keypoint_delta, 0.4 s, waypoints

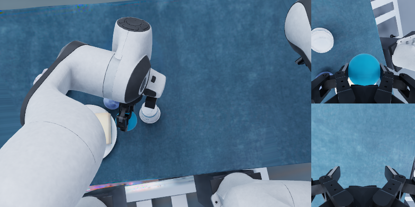R 366 692 317, 0 100 0, 17 0 -99, 85. L -84 818 142, -12 88 -45, -23 -47 -86, 53. Camera 994, 0 97 22, 100 0 0

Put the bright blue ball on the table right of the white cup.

R500500500500500500500500500 L654524548473517546468481472
